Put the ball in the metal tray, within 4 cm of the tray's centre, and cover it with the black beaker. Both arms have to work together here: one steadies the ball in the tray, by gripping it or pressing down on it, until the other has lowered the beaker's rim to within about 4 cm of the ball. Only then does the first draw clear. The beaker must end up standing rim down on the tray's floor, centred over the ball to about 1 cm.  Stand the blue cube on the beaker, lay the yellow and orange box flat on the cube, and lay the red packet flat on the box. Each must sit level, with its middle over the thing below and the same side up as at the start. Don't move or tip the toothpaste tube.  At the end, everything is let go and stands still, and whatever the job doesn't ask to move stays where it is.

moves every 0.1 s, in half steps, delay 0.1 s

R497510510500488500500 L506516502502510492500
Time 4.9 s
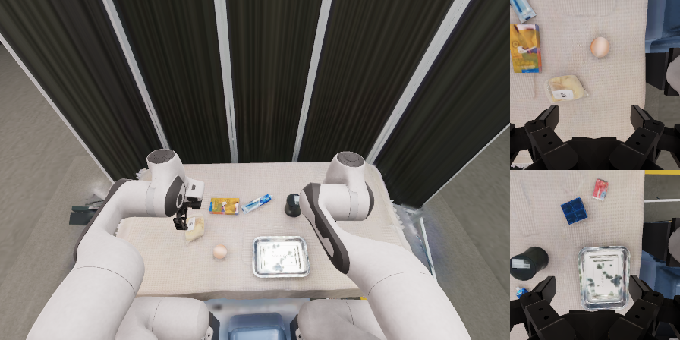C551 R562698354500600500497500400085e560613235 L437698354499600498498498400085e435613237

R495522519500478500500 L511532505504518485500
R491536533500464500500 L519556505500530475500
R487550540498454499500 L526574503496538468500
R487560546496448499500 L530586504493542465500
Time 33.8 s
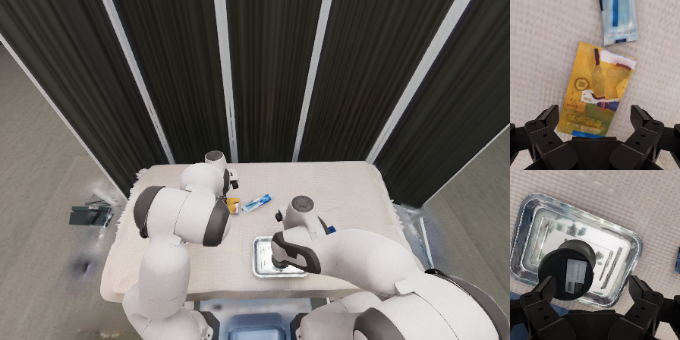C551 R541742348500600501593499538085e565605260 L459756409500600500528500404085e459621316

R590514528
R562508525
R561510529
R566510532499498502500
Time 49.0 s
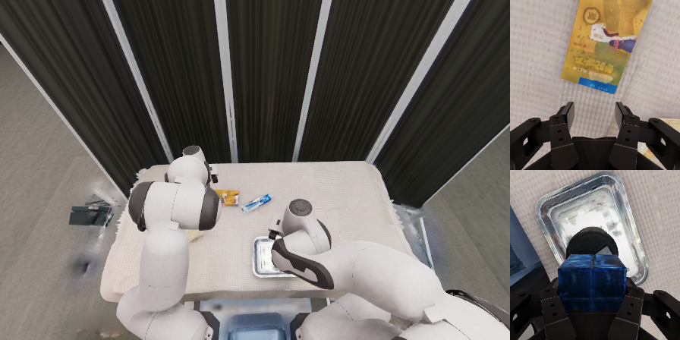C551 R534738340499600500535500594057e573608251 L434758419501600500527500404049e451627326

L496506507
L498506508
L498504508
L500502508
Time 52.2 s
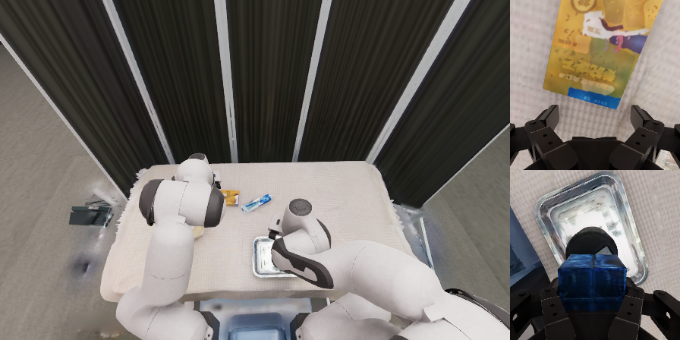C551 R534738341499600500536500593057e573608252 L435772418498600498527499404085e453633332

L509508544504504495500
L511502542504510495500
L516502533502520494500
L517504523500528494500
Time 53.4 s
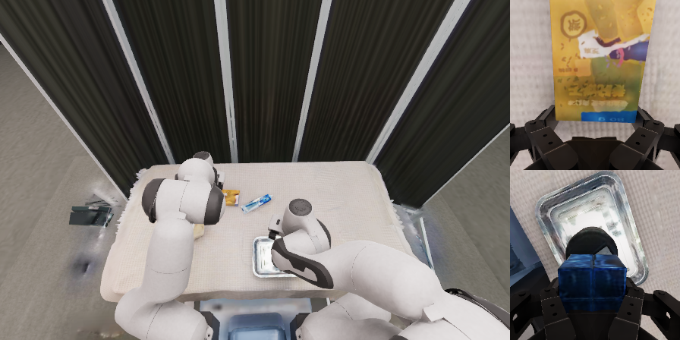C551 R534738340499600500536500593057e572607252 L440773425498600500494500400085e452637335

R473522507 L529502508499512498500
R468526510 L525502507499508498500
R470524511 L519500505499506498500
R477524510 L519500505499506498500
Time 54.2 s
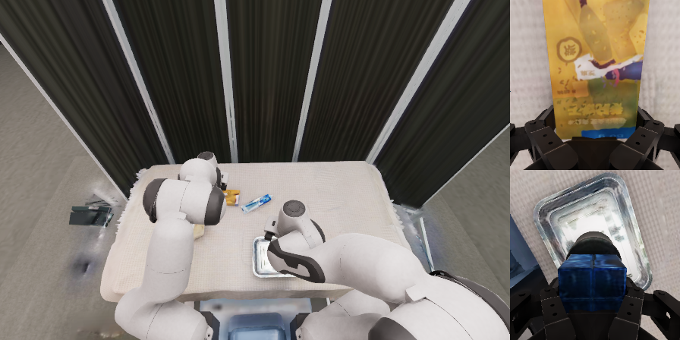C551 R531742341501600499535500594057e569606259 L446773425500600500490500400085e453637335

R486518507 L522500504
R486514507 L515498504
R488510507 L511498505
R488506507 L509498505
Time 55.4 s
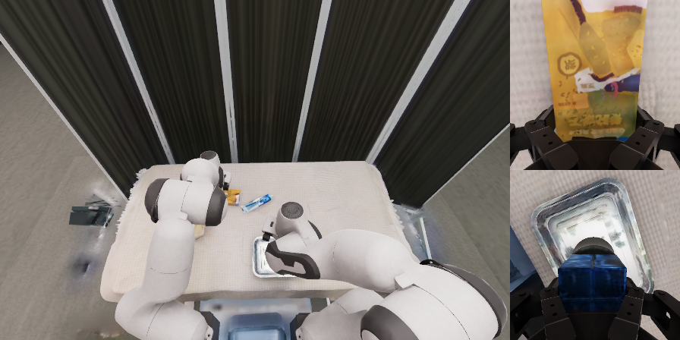C551 R529744342500600500536500593057e567605262 L448773425500600499489499401085e454637335

hold
hold
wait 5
R500500500500498500528 L500500500502500501460
R500500500500498500528 L500500500502500501460
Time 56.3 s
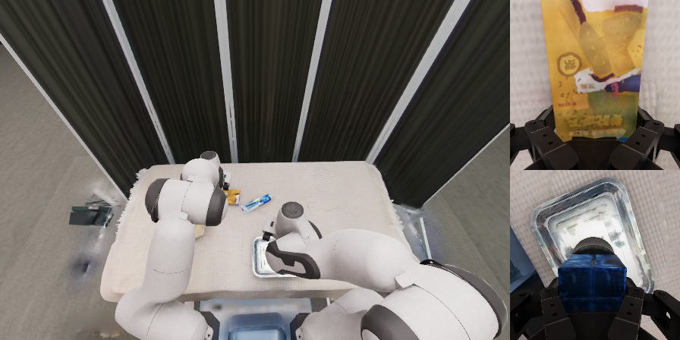C551 R529744342499600500536500593057e568605263 L448773425500600499489499401082e454637335

R500500500500498500528 L500500500502500501460
R500500500500500500520 L499504498500500500460
R502500501500500500510 L498504499500500500460
L498504499500500500460
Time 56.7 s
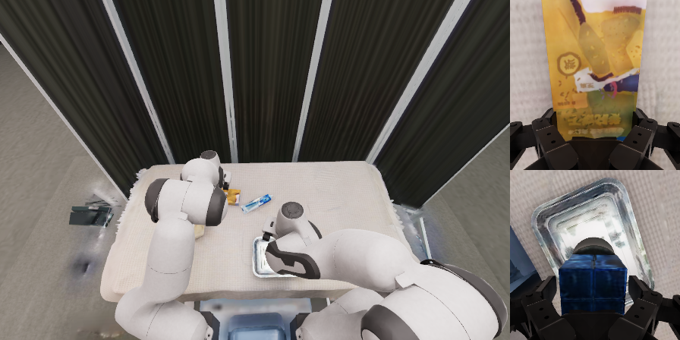C551 R529744342499600500536500593085e568605262 L448773426500600499489499401075e454637335

hold
hold
L499504498
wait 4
R502470499 L499474498
R504440495 L499444498
R504412495 L505402491499496502490
R504392493 L513364483500492500490
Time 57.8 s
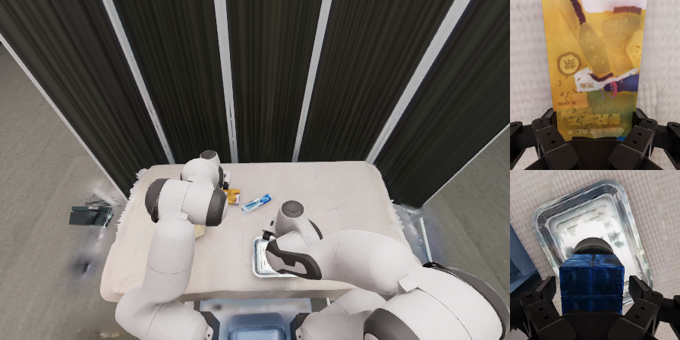C551 R529740342499600500536500593084e570606258 L448771426500600500489500401075e454635333

R522408494 L520348470498488499490
R541434493 L522348456498484499490
R558460491499498498500 L519360445498482501490
R558478491 L511392445496484501490
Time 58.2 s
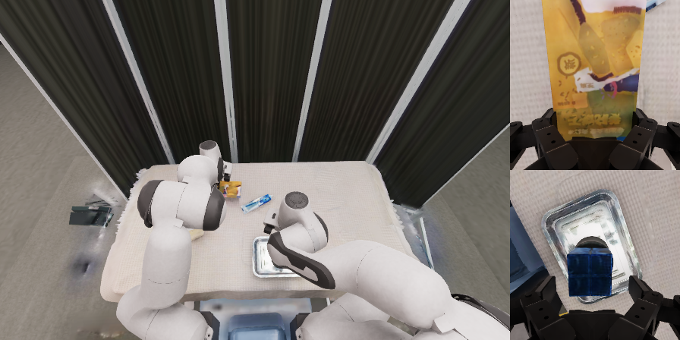C551 R531729343498600501536500593084e575609248 L452753426501600502494502400075e454628326

R574498493 L512402439495484503490
R587512493 L515404438495482503490
R602522492 L518396434495482503490
R588518491 L516408442497484503490
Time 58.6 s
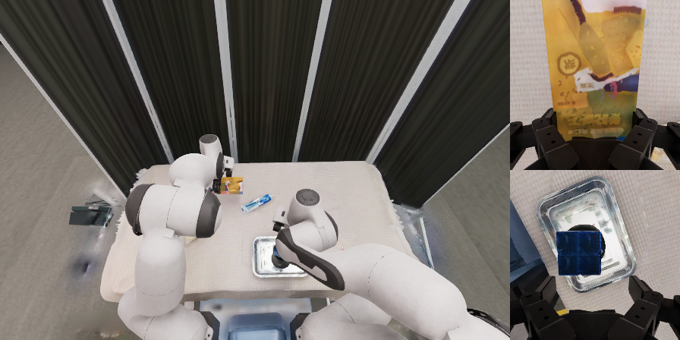C551 R540729344498600500535501593084e577610245 L455742422501600501501501400075e452621318

R585520492501496496500 L521412431498484501490
R586522496 L525418422498480501490
R594526498 L533420409495478503490
R577522498 L526432420497482503490
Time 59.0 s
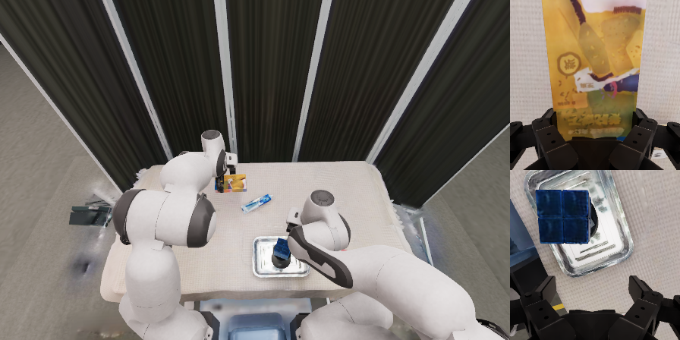C551 R552732344499600499534501594084e576611244 L460733416501600501509501400075e450616310

R579526499 L532442413497484503490
R581532499 L533452408498482501490
R589540501 L540460397498480501490
R575536500 L533464409498484501490
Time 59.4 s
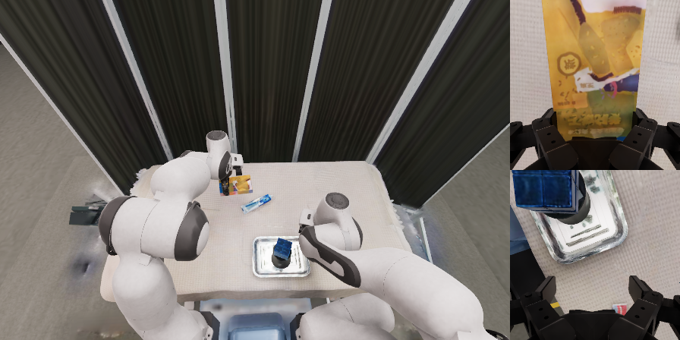C551 R563735344498600501534500594084e575610244 L467728407501600500516500401075e448612303

R577542500499496498500 L535468408499484502490
R578546503499496496500 L538472407499484504490
R588550503499496496500 L543476402501482504490
R576544502497498495500e502484563 L536476414501486502490
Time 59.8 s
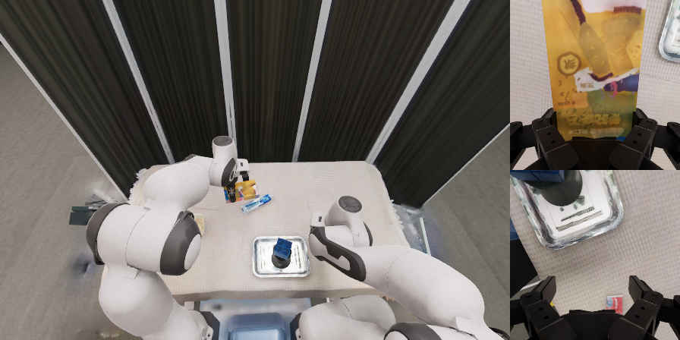C551 R573740345498600501533499594084e575609248 L475727397501600498523498403075e446609297

R580548503497498495500e502484575 L538476415503486503490
R581550506497496495500 L538476413503486503490
R589554510497496495500 L544478408505484504490
R575546508495496495500 L536478423506486502490
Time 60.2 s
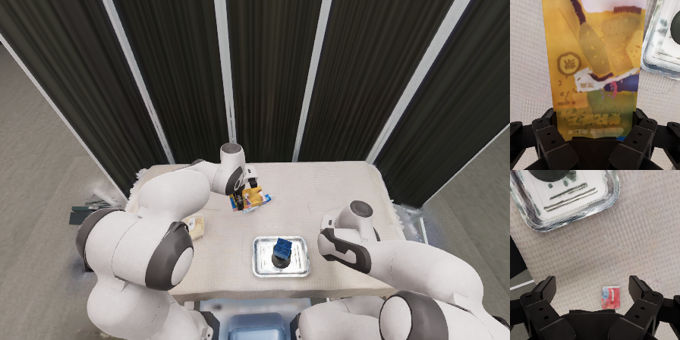C551 R583746345497600502533499594084e575607257 L482727387501600497530497405075e444607291

R578550509496496493500 L536478421506486502490
R580552509496496493500 L536480421506484502490
R584556510497496495500 L540480413505482504490
R570550509495496495500 L533480426507486504490
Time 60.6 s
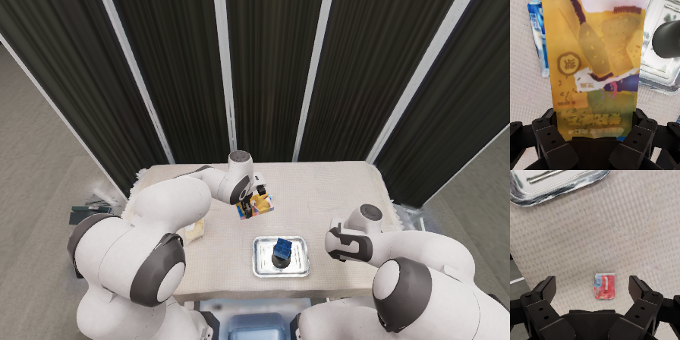C551 R594752345498600502532499595084e575606268 L490727377501600496536496407075e442606287

R564546509495496495500 L533480424507486504490
R559542510495496495500 L536480423508486502490
R558542509495496495500 L539480417508484502490
R550534507495498495500 L530480429508486502490
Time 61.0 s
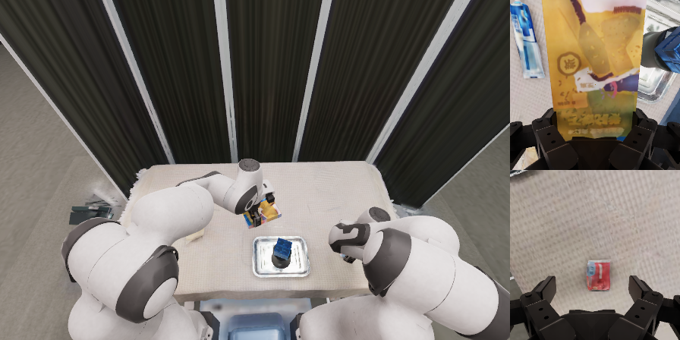C551 R602758346497600502532499595084e574606280 L498727367501600496542496409075e441605283

R536526506495498495500 L532482428508486502490
R521516506495498495500 L533482426508484502490
R511510505497498495500 L540484420508482502490
R505506504 L531484430508486502490
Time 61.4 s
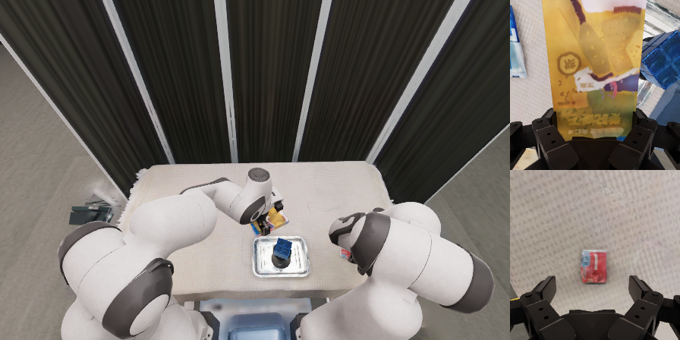C551 R606761346499600501531500595084e572607287 L505727357500600497548497412075e440605279

R503504503 L534486428506486502490
R501504502 L533488430506484500490
R501504502 L533490430506482500490
R501502502 L530490434506484500490
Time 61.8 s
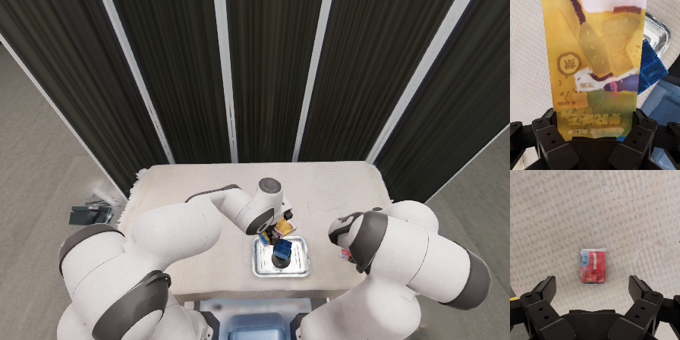C551 R606761346499600501531500595084e572607288 L512727348499600497552498415075e440605277

L518488449506488500490
L513488458504488499490
L508488465504490499490
L506490469505490497490
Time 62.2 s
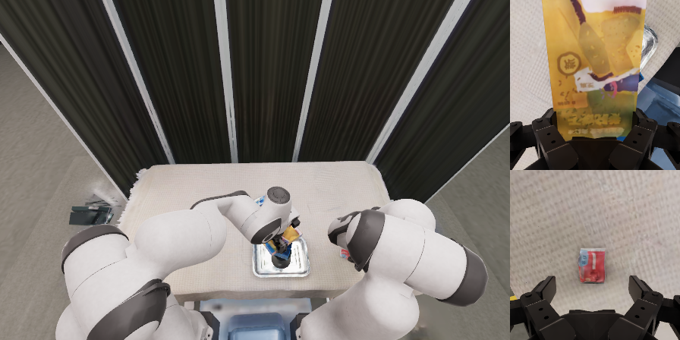C551 R607761347500600500531500595084e571607289 L517728342499600497556498417075e440605276

L506490471504490499490
L503490472506492500490
L503490472506492500490
L503490474506492500490
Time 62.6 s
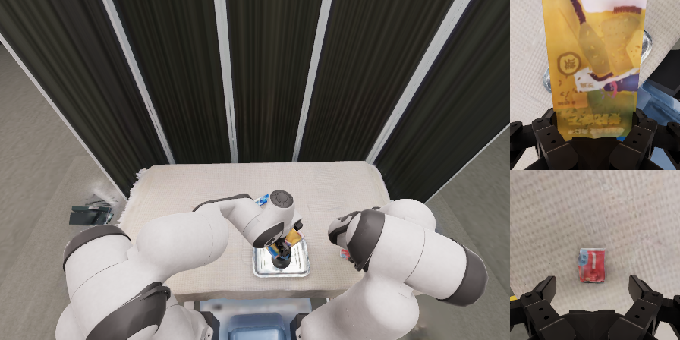C551 R607761346500600500531500595084e571607289 L519728339499600497558498418075e441605275

L503490474504492499490
L499490479504494499490
L496488484504494499490
L493488488504494499490
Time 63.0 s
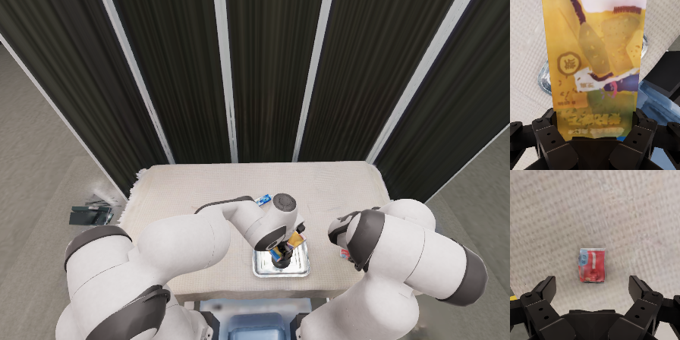C551 R607761346500600500531500595084e571607289 L521728337499600497559498419075e441605275

L492488492504494499490
L492488492506496500490
L492488492506496500490
L490488491506498500490
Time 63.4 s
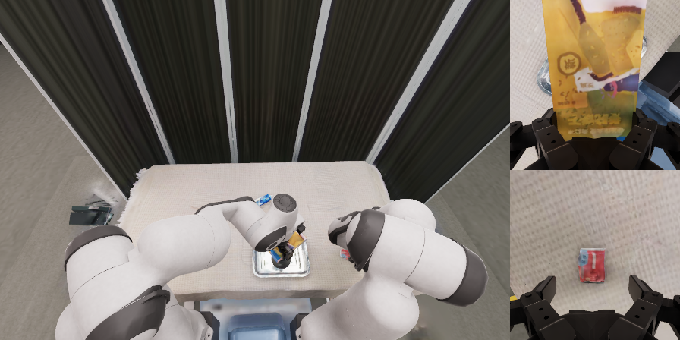C551 R607761346500600500531500595084e571607289 L521728336500600498560498420075e440605274

L489490495
L489492501
L490496506
L494500507
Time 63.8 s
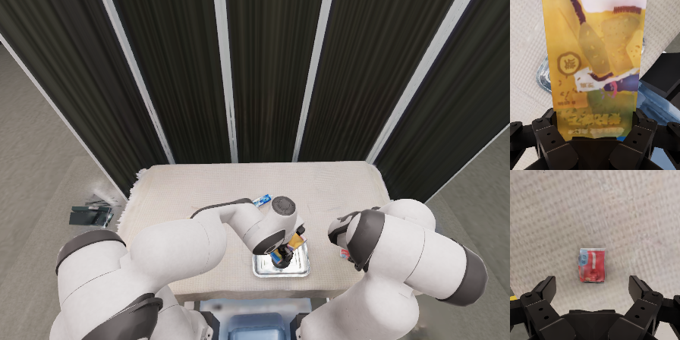C551 R607761347500600500531500595084e571607289 L520727334500600499561499420075e438605272

L498502508
L501504504
L503504503
L503504503
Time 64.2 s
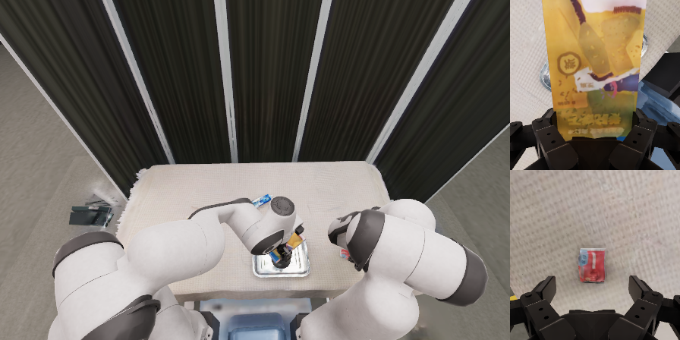C551 R607761347500600500531500595084e571607289 L519726335500600500560500420075e438605272

L504504501
L503504503
L503504503
L503504503
L503502503
hold
L504498501
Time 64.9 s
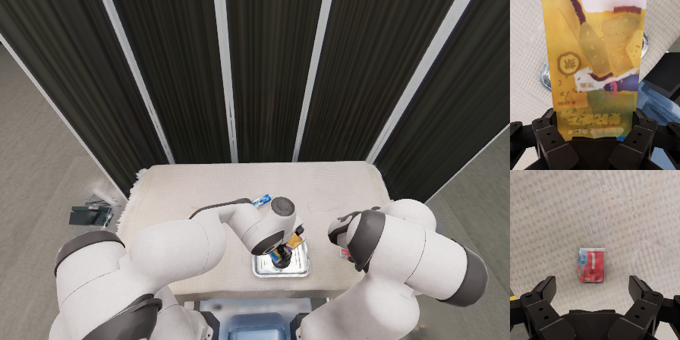C551 R606761347500600500531500595084e571607289 L519727335500600500560500420075e438605272

L503496503
L504496501
hold
hold
hold
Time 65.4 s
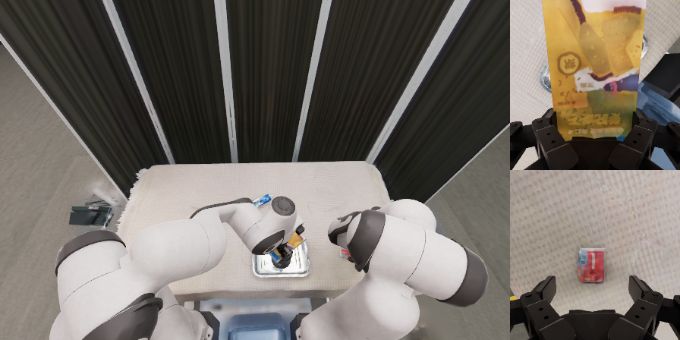C551 R606761347500600500531500595084e571607289 L520727336500600501560500420075e439605272

hold
hold
R500520500500500500477
R498536499500502500477
R500538500498502499481
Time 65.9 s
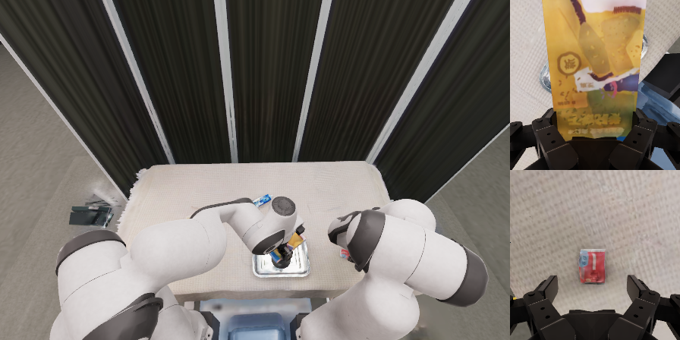C551 R605762347497600502533499594071e571608291 L520727335500600500560500420075e439605273

R509546498495498495491 L497510497
R517544498496498493500 L495520496
R522542502496498493500e501524566 L493528496
R522538504498498493500 L493530496
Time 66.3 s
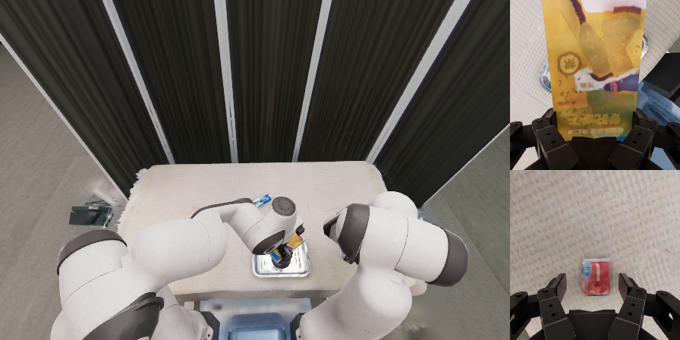C551 R604766346497600501534500594061e569609297 L520728335499600500560500420075e439605273

R520532503 L495528496
R515530504 L494526498
R513530506 L496524499
R511532505 L496524499
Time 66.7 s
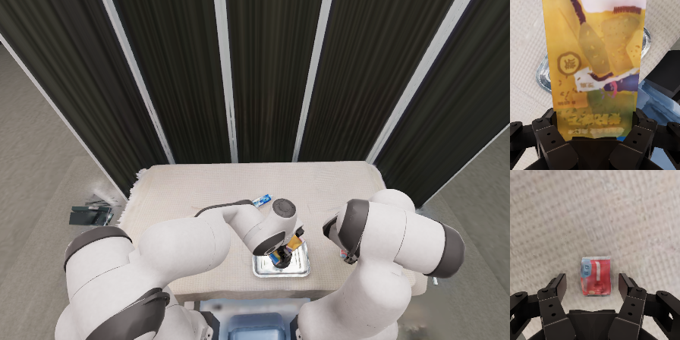C551 R605768346498600501534500594061e570610300 L519731335498600499560500420075e441605275

R511532505 L496522499
R511528505 L496518499
R511524505 L496512499
R509520506 L496508501
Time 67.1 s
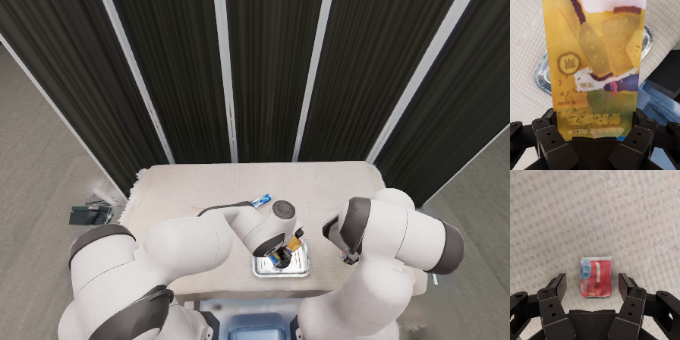C551 R605770346499600501534500594061e571611301 L519733335498600499560500420075e442605275

R509518506 L496506501
R507518506 L496506501
R507518504 L494504498
R506514502 L494502498
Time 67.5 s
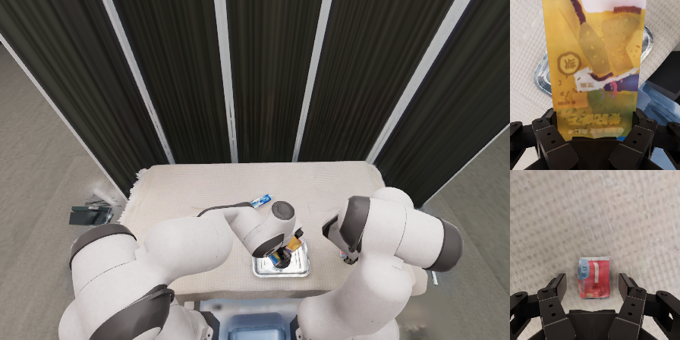C551 R605771346499600501533500594061e572612303 L519734335499600500560500420075e442605276

R504510501 L495502496
R502502501 L495500496
L495500496
R499494502 L495500496
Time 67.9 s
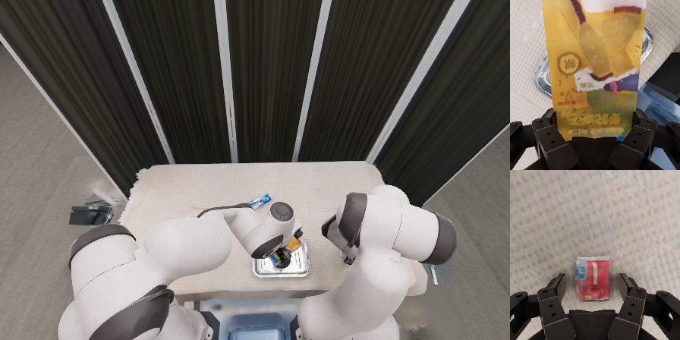C551 R606773346500600500534500594061e572613306 L519734335500600500560500420075e442605275

R498494499 L497500497
R498494499 L496500499
R498494499
R498494499
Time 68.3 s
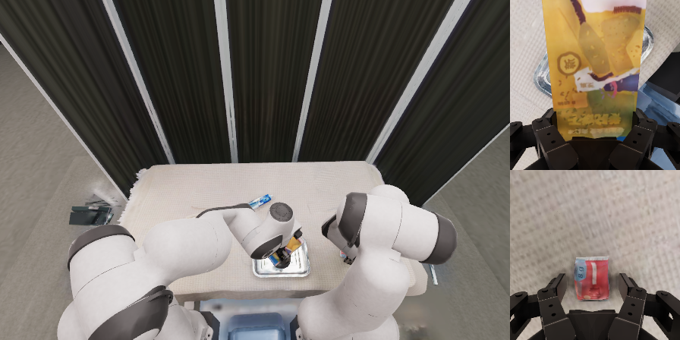C551 R606773347500600500534500594061e572613306 L519734335500600500560500420075e442605275

R498494499
R498494499
R498496499
R499496498
R497498495
R497498495
R497500495
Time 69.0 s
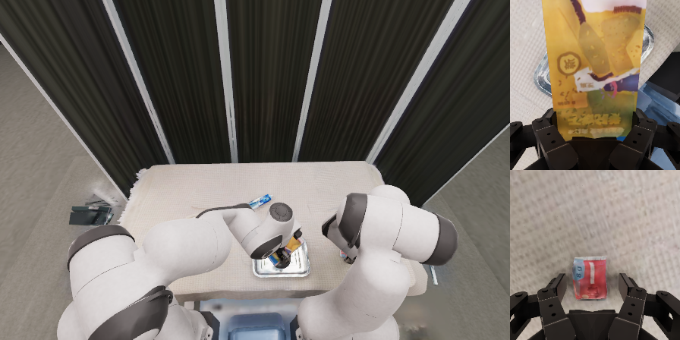C551 R606772347500600500534500594061e572613305 L519734335500600500560500420075e442605275

R497500495
hold
hold
hold
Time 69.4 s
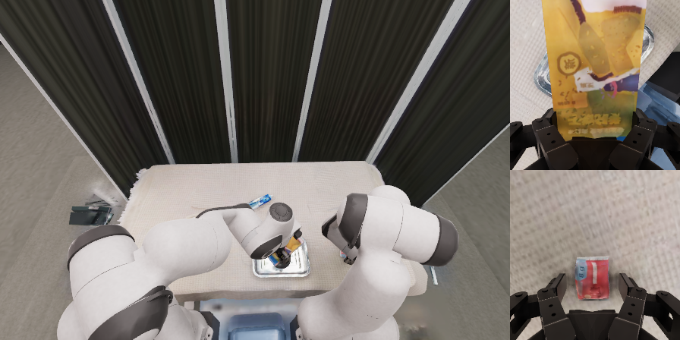C551 R606772346500600500534500594061e572613305 L519734335500600500560500420075e442605275

hold
hold
R500500500500498500460 L500498500498500499514
R500500500500498500460 L500498500498500499510
R500500500500498500460 L502498501498500499510
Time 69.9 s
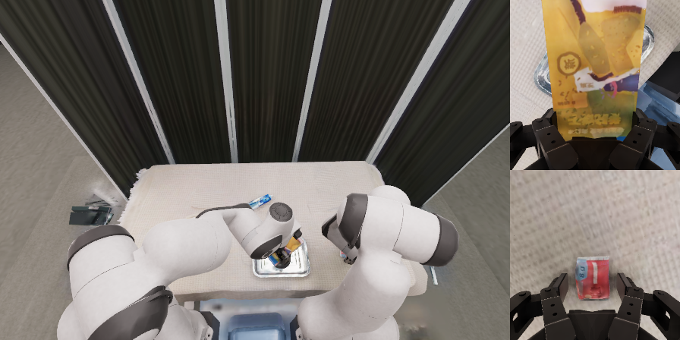C551 R606772346500600500534500594048e572613305 L518734335499600500560500420080e442605275

R500500500500498500460 L502498501500500500505
R501502502500498500462 L506498502
R501504504498498499463 L506498502
R501504504498498499463 L506498502
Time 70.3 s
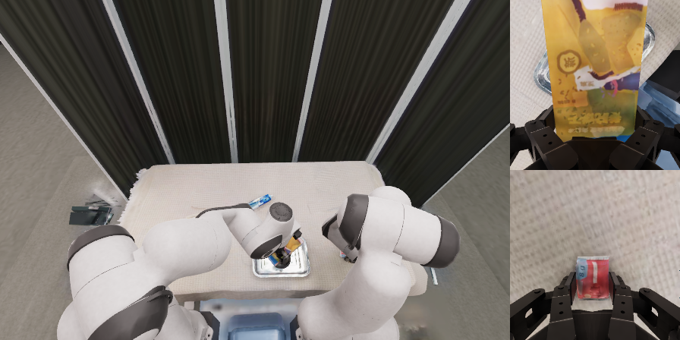C551 R606772346500600500534500594037e572613304 L518735335499600500560500420085e442605275

R501504504498500499463 L506498502
R501504504 L506498502
R501504502 L504498501
R504504501
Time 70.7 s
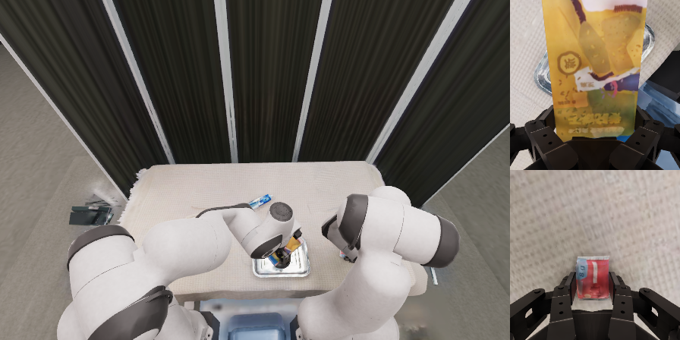C551 R606772346500600500531500595037e572613304 L518734335499600500560500420085e442605275

R502504501
R502504499 L499480498
R500504500500506500490 L497458495
R498474499500506500490 L497442495
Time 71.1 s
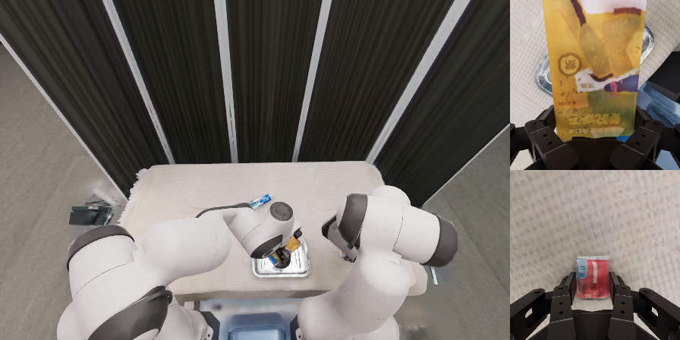C551 R606772346500600500530500595037e571612304 L518733335499600500560500420085e441605274

R496444499 L497432495
R484418500501504502490e499456375 L497434495
R462398502505504504490 L497442495
R449398498507506506490 L497454495
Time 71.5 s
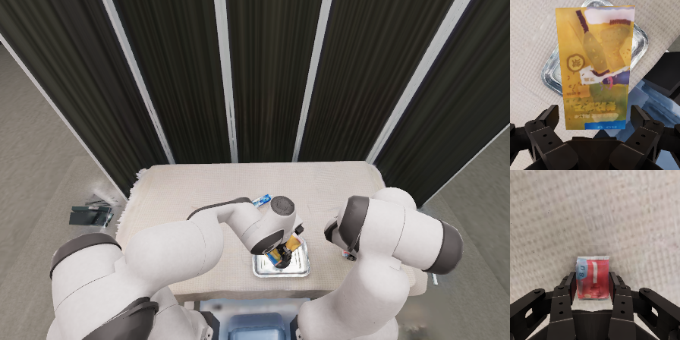C551 R607766347502600496524503597037e571610297 L519723335500600501560501420085e436605270

R434398490509502505490 L479462492498504499500
R425402486509500505490 L463468492498508499500
R417404484507496504490 L448468492498512499500
R431424486507500504490 L452478495498512499500
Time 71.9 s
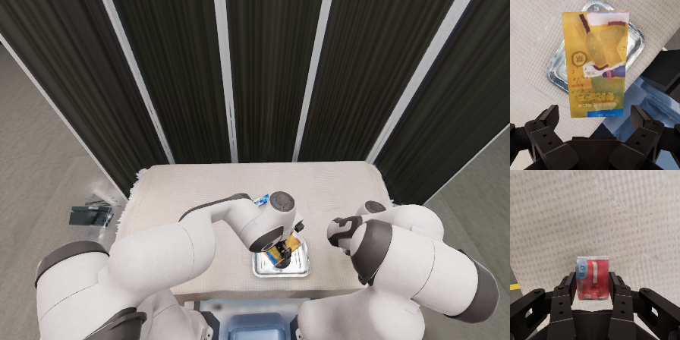C551 R600754347501600497518503598037e571606279 L516717335499600501558501419085e432605266

R433424486508498502490 L434482492499516498500
R434424484508496502490 L418488490499520498500
R426420482506494502490 L400490487498524499500
R440434484506498500490 L416494490498520499500
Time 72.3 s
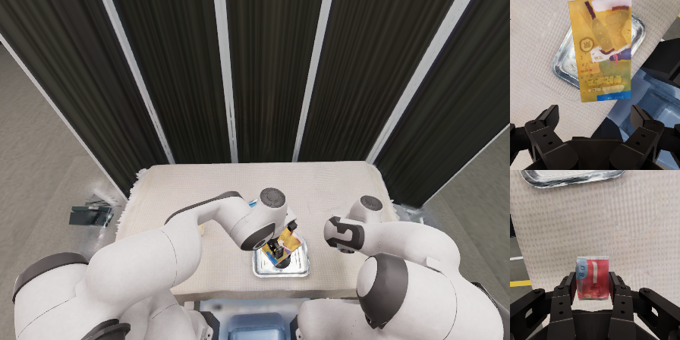C551 R592745347500600497509503600037e569605264 L508715334499600500552500415085e426606261

R436430485508496500490 L412492489501520498500
R432428484506494500490 L410490488501524498500
R422424483506492500490 L400490487501526498500
R435438487506496500490 L418492488501520498500
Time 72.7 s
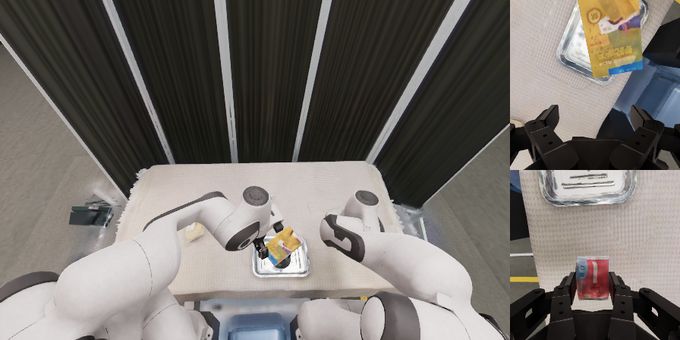C551 R584736346500600497500503600037e568607251 L496712334499600499543500410085e418609255

R429440485508496500490 L416492488501522498500
R422442483506494502490e516538403 L412492487501524498500
R410440482505492504490e523542407 L404492486501526498500
R423452485505496504490 L423496487501520496500
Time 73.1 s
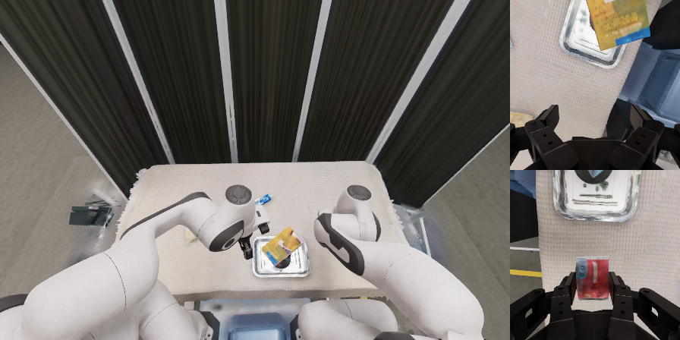C551 R576728345501600497490503599037e569610242 L485710334498600499534500406085e410613247

R419456486505496504490 L421496487501522496500
R413460485505494504490 L417496484501524496500
R403460484505492504490 L407494485501528498500
R421468487506496502490 L427496486501522496500
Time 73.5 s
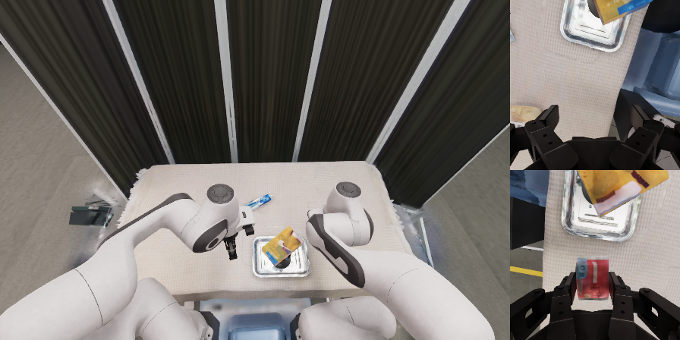C551 R565722345501600498480502598037e572613236 L473708333498600499525500403085e404619240

R417474486504496501490 L437498487501520496500
R412480487503496503490 L444500485501520496500
R400484485503494503490 L442502486499520498500
R421486487 L456504488499516498500
